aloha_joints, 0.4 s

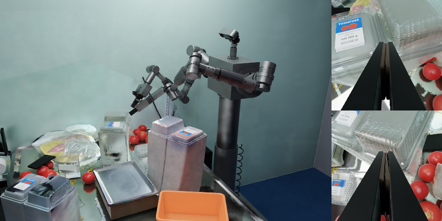R joints 115 -102 -69 -114 23 92 8, 525 -264 301, 63 30 -71, 13 -95 -28, 0. L joints -24 88 23 -84 -44 40 -107, 567 -141 299, 66 -41 -63, -57 -82 -7, 0. Camera 976 1617 969, -32 -88 -34, -94 34 0
[-0.420, 1.539, 0.399, -1.470, -0.761, 0.694, -1.868, 0.00, 2.004, -1.782, -1.213, -1.988, 0.395, 1.612, 0.145, 0.00]

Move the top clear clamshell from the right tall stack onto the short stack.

[-0.424, 1.652, 0.474, -1.115, -1.087, 0.474, -1.552, 0.00, 2.154, -1.692, -1.121, -1.771, 0.418, 1.588, 0.095, 0.00]
